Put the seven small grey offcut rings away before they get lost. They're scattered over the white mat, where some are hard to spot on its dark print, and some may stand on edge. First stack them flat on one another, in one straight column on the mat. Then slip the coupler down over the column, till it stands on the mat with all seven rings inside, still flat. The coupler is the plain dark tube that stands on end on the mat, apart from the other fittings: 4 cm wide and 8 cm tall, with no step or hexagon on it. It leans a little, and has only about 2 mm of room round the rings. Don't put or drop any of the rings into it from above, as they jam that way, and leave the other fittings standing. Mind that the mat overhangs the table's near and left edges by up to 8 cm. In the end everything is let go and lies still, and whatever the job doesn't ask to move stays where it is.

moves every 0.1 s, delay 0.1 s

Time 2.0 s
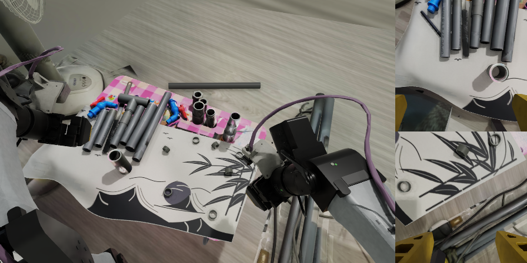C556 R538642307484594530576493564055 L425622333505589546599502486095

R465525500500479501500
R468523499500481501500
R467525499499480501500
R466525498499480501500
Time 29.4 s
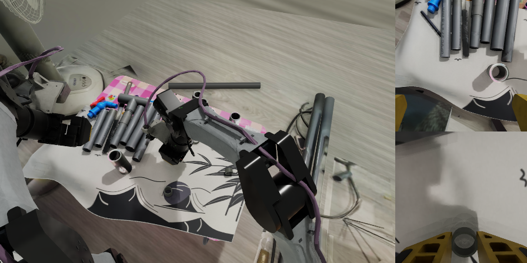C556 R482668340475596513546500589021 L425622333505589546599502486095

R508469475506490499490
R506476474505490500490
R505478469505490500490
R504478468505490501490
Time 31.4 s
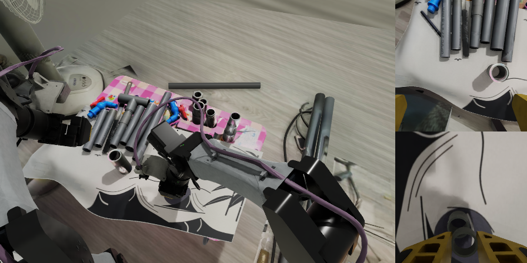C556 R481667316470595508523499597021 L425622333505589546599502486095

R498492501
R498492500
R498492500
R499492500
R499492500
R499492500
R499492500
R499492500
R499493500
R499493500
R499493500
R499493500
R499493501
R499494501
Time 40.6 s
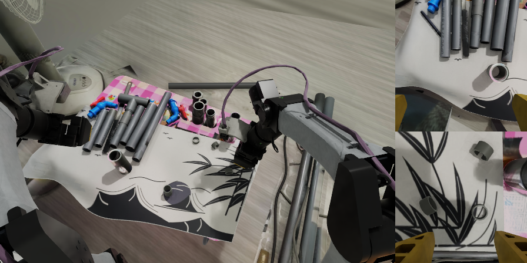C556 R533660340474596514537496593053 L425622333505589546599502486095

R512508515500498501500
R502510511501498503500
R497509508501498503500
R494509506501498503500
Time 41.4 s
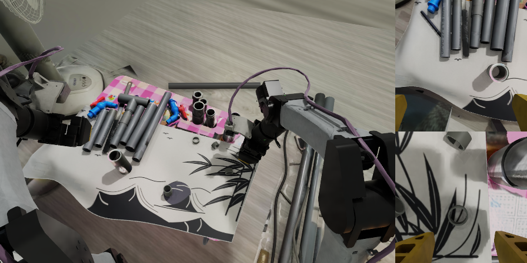C556 R536667345472595512537499593053 L425622333505589546599502486095

R495506499
R495507499500499502500
R494508498
R493508498
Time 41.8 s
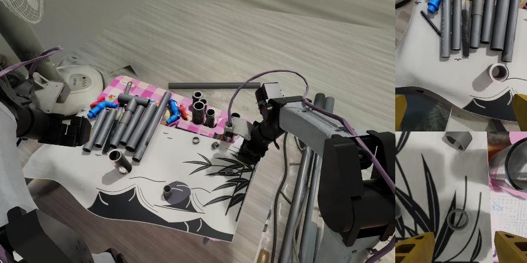C556 R536669346471595513536499593053 L425622333505589546599502486095

R494505498
R494502498
R496501498
R496500498
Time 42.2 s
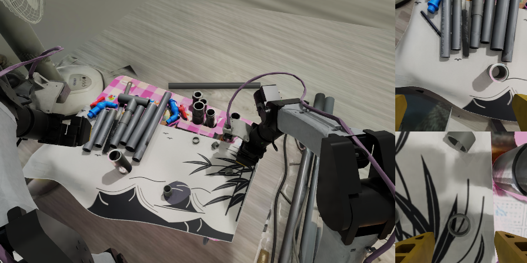C556 R535670346470595513536498593053 L425622333505589546599502486095

R497500497
R497501497
R497501497
R497501497
R497500497
R497501497
R497501497
R498501497
R498501497
R498500498
R498500498
R498500498
R499500498
R499500498
R499500498
R499500498
R499500498
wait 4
R499502500
R498503500500499501500
R497506499
R496508499
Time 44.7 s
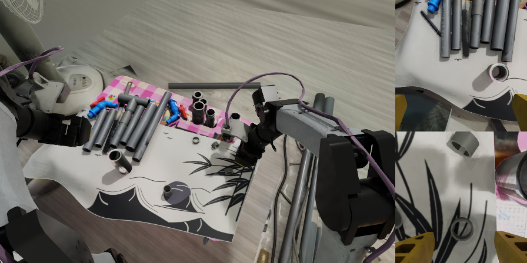C556 R534670345469594512535499593053 L425622333505589546599502486095

R496509500
R497507502501499501500
R498506503
R499505503
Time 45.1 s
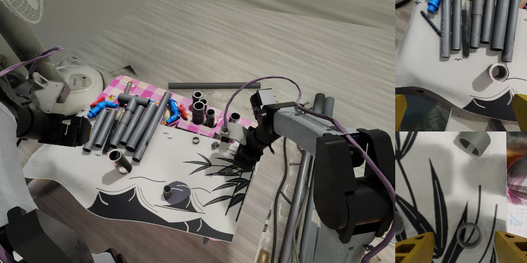C556 R533673344469594511535501594053 L425622333505589546599502486095

R500503504
R500502504
R500501503
R500500503
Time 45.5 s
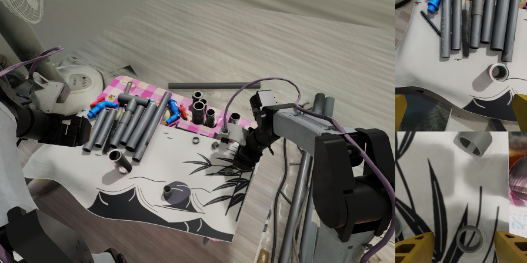C556 R533674344468594511535501594053 L425622333505589546599502486095

R500500503
R500500503
R500500503
R500500503
R500500503
R500500503
R500500502
R500500502
hold
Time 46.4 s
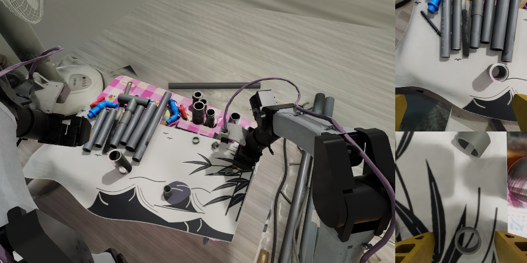C556 R532674345468594511535500594053 L425622333505589546599502486095

hold
hold
hold
R501500500500500500460
R501500500500500500460
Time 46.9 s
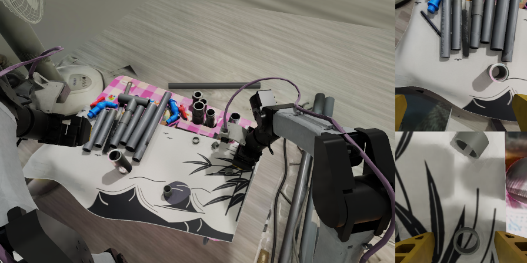C556 R532674345468594512535500594044 L425622333505589546599502486095

R501500500500500500479
R501500500500500500493
R501500500500500500493
R501500500500500500493
R498488498500500499490
R496476496500499498490
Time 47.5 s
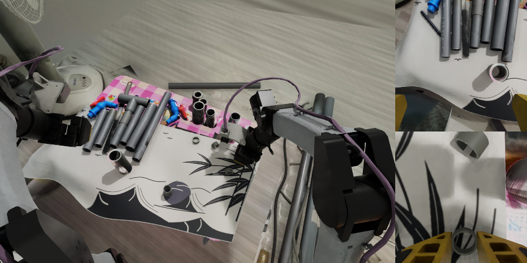C556 R532674345468594512535500594021 L425622333505589546599502486095

R482465489501499496490
R469454483503498494490
R461452482505498494490
R463455483506499495490
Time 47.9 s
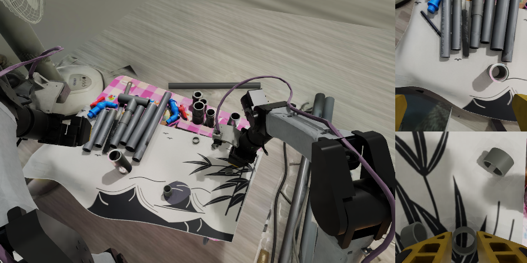C556 R525669340470595508531501595021 L425622333505589546599502486095

R469463486505502496490
R482472492504503497490
R480472492504503498490
R476470491505503498490
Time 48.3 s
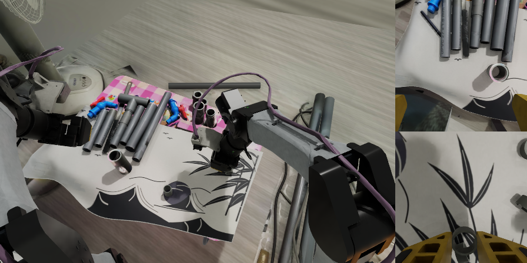C556 R514663333471595508527500596021 L425622333505589546599502486095

R468466488506501499490
R474468492507501499490
R475469493507502499490
R474471493506503499490
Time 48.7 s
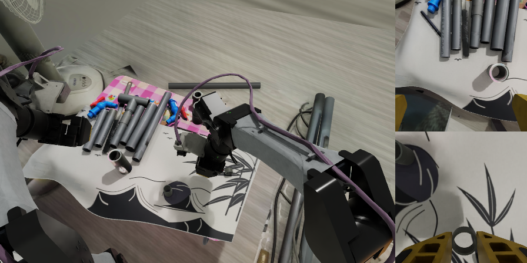C556 R504659327472596507524500597021 L425622333505589546599502486095

R468471490506502499490
R473473492506502500490
R473479492506502500490
R474484492505503500490
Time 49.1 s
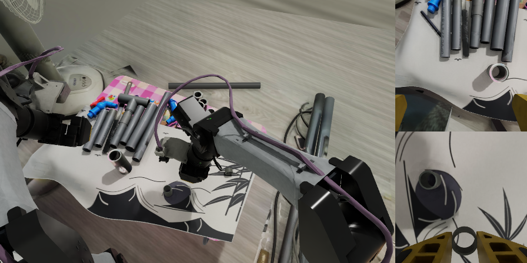C556 R494656322472596507522499597021 L425622333505589546599502486095

R475485494506502500490
R476493495505501502490
R482502500504502502490
R487506504503503502490
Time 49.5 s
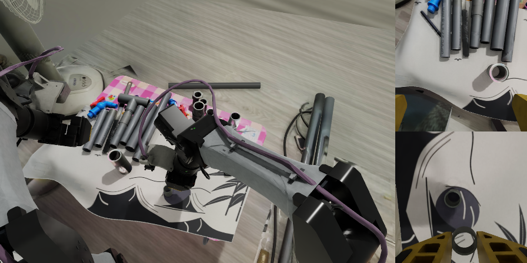C556 R486655317471595507521499598021 L425622333505589546599502486095

R490511503502503501490
R491512501
R492510501502501501490
R494505502
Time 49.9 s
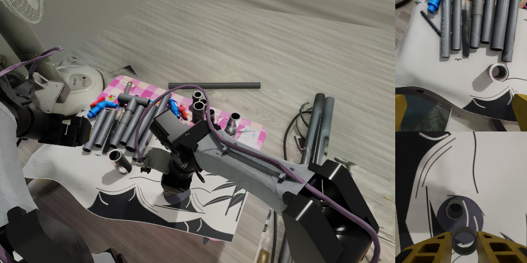C556 R484659316470595507522499598021 L425622333505589546599502486095

R494504502
R494504502502501502490
R493505501
R494506500
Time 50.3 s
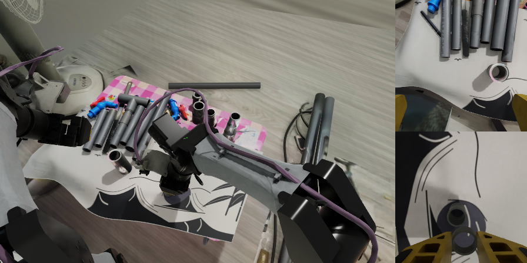C556 R483661316469595508522499598021 L425622333505589546599502486095

R493505500501501501490
R494503501
R495501501
R496499502
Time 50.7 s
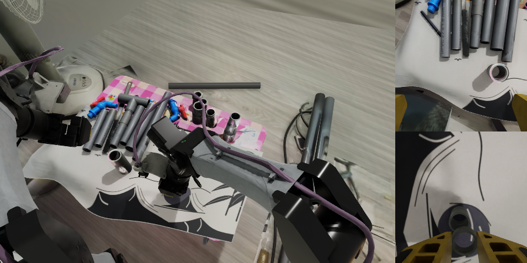C556 R482663316469595508522499598021 L425622333505589546599502486095

R497498501
R497498501
R497498501
R497498501
R497498501
R497499501
R498499501
R499499501
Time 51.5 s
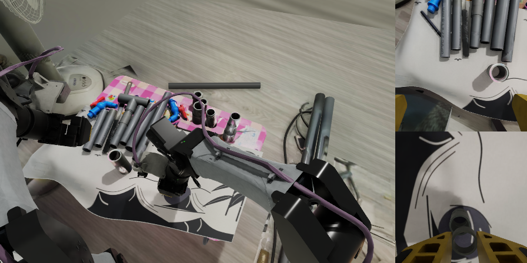C556 R481663316469595508522499597021 L425622333505589546599502486095

hold
hold
R499502500500500501490
R497504499
R496506498499499501490
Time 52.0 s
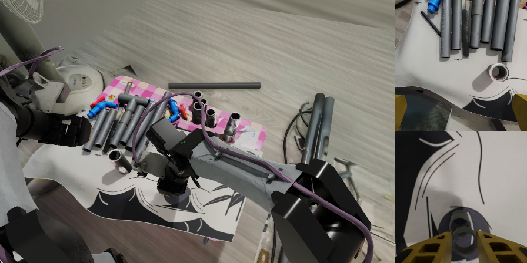C556 R481663316468594508522499597021 L425622333505589546599502486095

R495506498
R496507498
R497506499
R498505500
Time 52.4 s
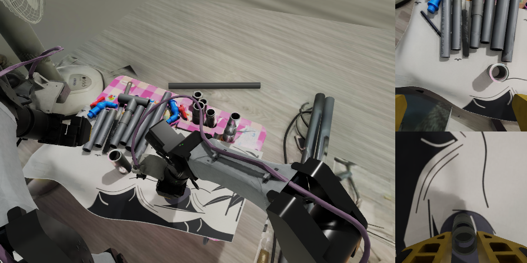C556 R480665315468594507522500598021 L425622333505589546599502486095

R498503501
R499502500
hold
hold
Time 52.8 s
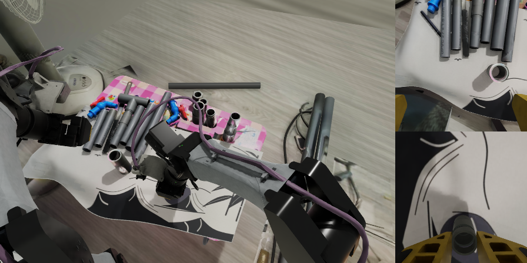C556 R479665315468594507522500598021 L425622333505589546599502486095

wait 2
R499501500500499501490
R499500499
R499500499500499501518
R499500500500499501518
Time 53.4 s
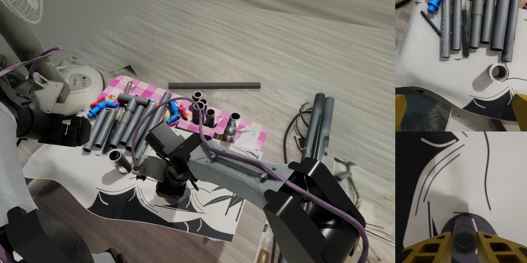C556 R479666315467594507522500598023 L425622333505589546599502486095

R499499500500499501513
hold
hold
hold
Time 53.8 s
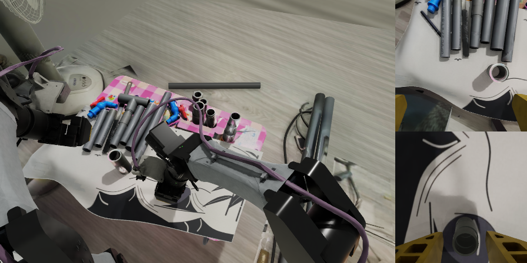C556 R479666315466594506521501598037 L425622333505589546599502486095

R504488503502499499531
R509478506503499498531
R522473512506498496516
R532467519510497496500
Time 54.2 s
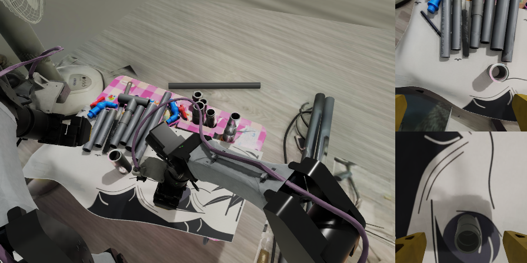C556 R480666314468595505520502598068 L425622333505589546599502486095

R541464524514496495500
R537468522513497496500
R540476517511495495500
R543484514509493495500
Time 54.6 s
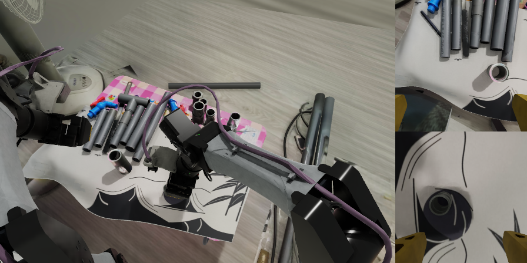C556 R488658320468594513518493598068 L425622333505589546599502486095

R550486514509492495500
R552484517510492495500
R550483516510491496500
R547484515510490497500
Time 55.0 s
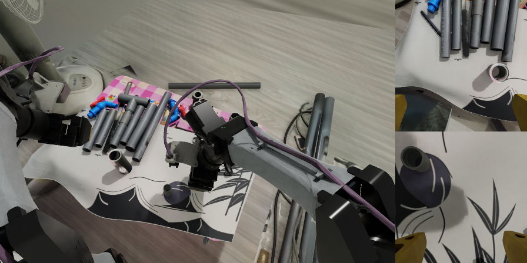C556 R502657325471594517513487598068 L425622333505589546599502486095

R547487514510490497500
R546489514510489497500
R541488514510489498500
R537490514510489499500
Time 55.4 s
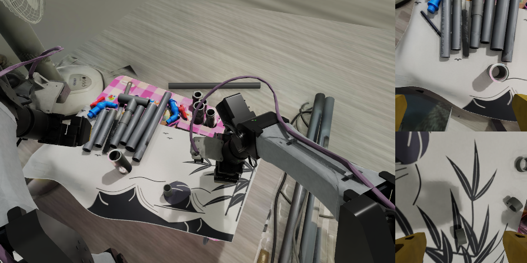C556 R517656330473594521506480598068 L425622333505589546599502486095

R532493513509489500500
R523493509508490501500
R513498507507491502500
R505502506507492503500
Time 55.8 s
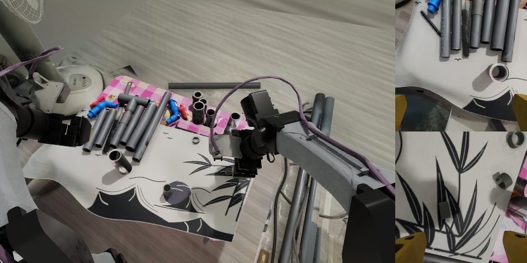C556 R526657333472593523499475597068 L425622333505589546599502486095

R502501505506494503500
R500501505505496503500
R498500505504497502500
R497502503502498502500
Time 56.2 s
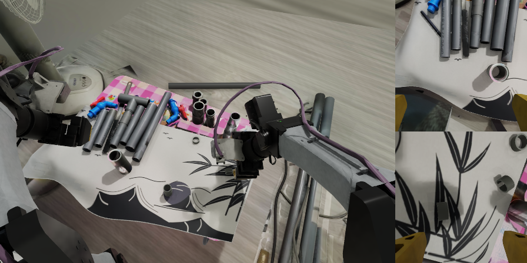C556 R526660334468591525494472596068 L425622333505589546599502486095

R497504502
R497506501
R498506500500499501500
R497506500
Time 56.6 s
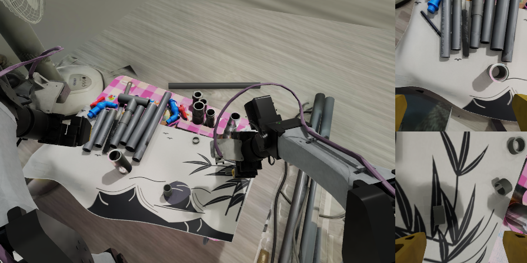C556 R526661335467591526494471595068 L425622333505589546599502486095

R496505500
R497503500
R498502499
hold
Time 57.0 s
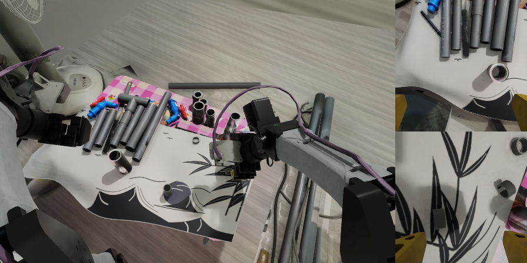C556 R525662335466590526494470595068 L425622333505589546599502486095

hold
hold
R499501498
hold
hold
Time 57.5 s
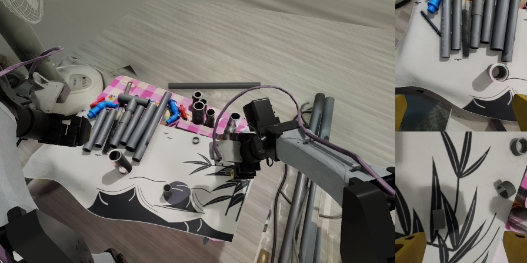C556 R525662335466590526494470595068 L425622333505589546599502486095

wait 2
R498502500500499501500
R498504500
R497507499500498501500
R496509499500497501500
R497507500
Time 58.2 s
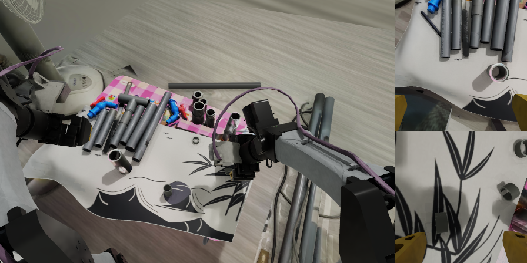C556 R524664334465590525493471595068 L425622333505589546599502486095

R497506501500497501500
R497506502501497501500
R497506501
R498506501
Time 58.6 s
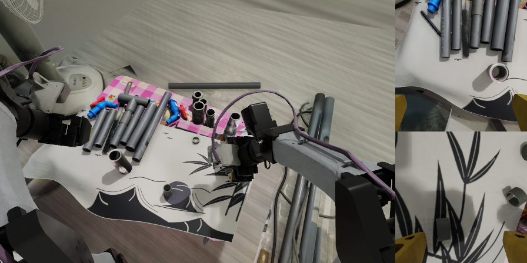C556 R524666334463590524492471595068 L425622333505589546599502486095

R499505501
R499504502
R499503501
R500502501
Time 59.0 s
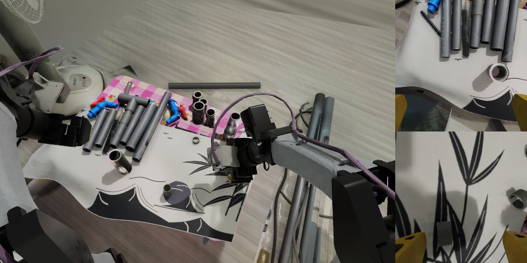C556 R523668334463590524491471595068 L425622333505589546599502486095

hold
hold
hold
R500501500500499499460
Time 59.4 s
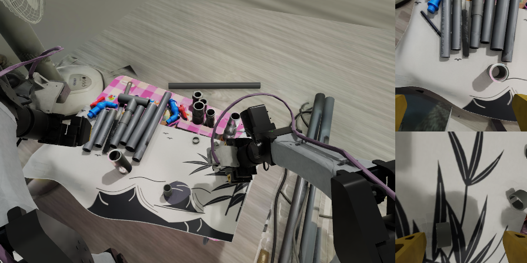C556 R523668334463590524491471595068 L425622333505589546599502486095

R500501500500499500460
R500500500500499500465
R500500500500499500486
R500500500500500500492
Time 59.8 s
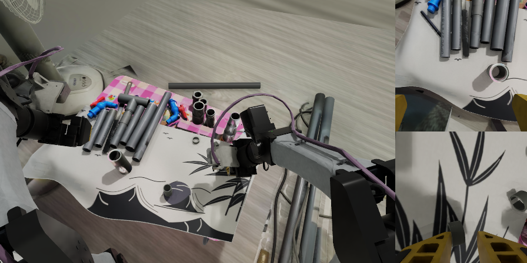C556 R523668334463590524490471595019 L425622333505589546599502486095

hold
hold
hold
R501500500500500500528
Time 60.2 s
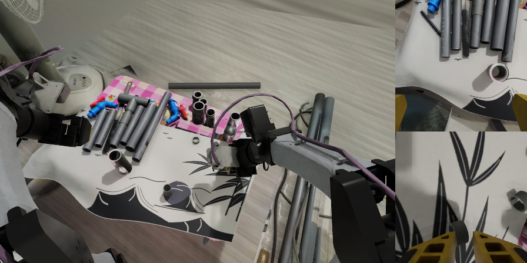C556 R523668334463590524490471595015 L425622333505589546599502486095

R501500500500500500528
R501500500500500500515
hold
hold
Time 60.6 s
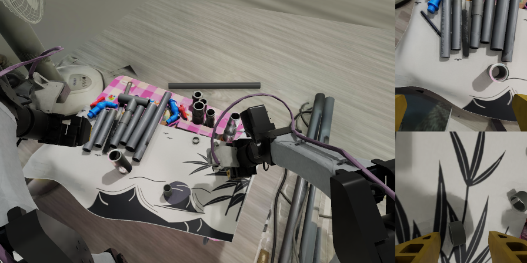C556 R523668334463590524490471595042 L425622333505589546599502486095

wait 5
R501492502500503501512
R502485502501505502512
R502483503502512506507
R502482505503518510500
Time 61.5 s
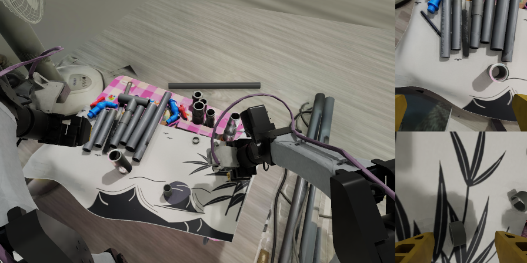C556 R523668334462590524491471595054 L425622333505589546599502486095

R502481506505523513500
R503481510507526515500
R502480514508527515500
R502478517509527516500
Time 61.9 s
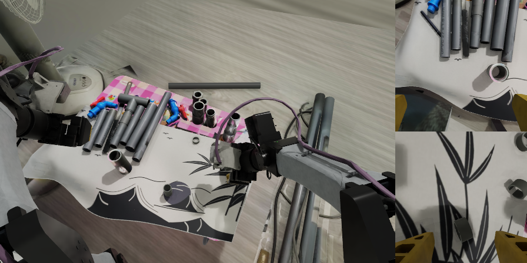C556 R524668332460586531512471595054 L425622333505589546599502486095

R502477519510528516500
R504477519510529516500
R505477520510529516500
R506475521511530515500
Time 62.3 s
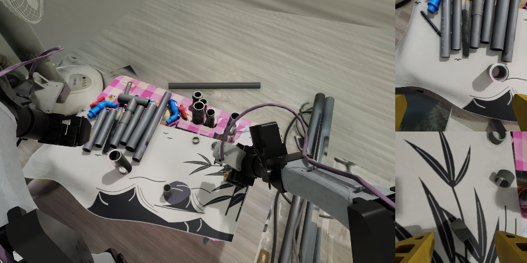C556 R524667333458580543537472588054 L425622333505589546599502486095

R506475522512530515500
R507474521512530515500
R505476521512530515500
R504478520513530516500
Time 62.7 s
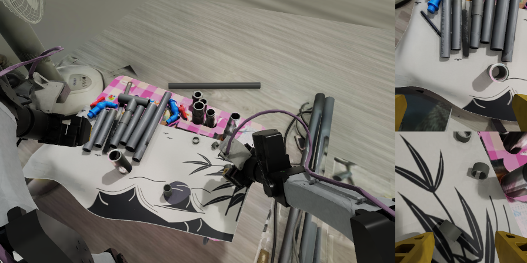C556 R526666335461573556562475575054 L425622333505589546599502486095

R503480518513530516500
R502480516513530517500
R502479517514530517500
R502480517514530518500
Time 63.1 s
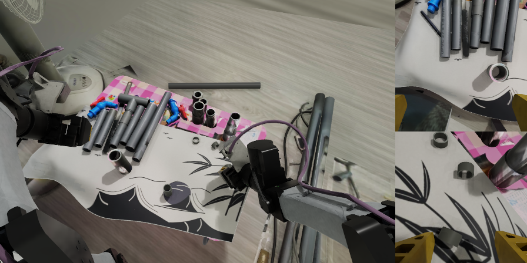C556 R526667335468567567580481557054 L425622333505589546599502486095

R504482516513531518500
R504486514512531518500
R504488512511528516500
R504488511511525515500
